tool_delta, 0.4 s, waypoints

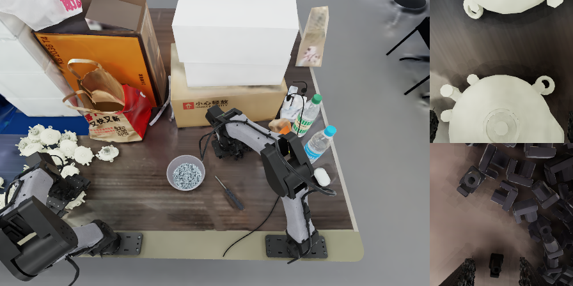R 46 843 374, 1 100 -2, 95 0 32, 35. L -498 828 193, -15 99 -4, 43 10 90, 93. Camera 858, 0 89 45, 100 0 0

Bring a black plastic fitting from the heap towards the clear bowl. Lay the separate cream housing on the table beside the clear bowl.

R500500500499500500465 L500500500500500500459
